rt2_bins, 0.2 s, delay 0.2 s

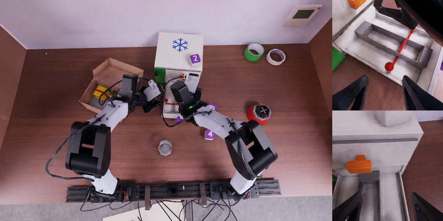R 444 -81 108, 80 -18 -58, -21 -98 2, 64. L 396 59 92, 31 -72 -63, -92 -39 0, 45. Camera 29 34 894, 36 -1 -93, -2 -100 0

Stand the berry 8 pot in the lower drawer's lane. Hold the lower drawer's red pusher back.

0 116 112 121 132 141 116 79 128 128 128 128 128 128 132
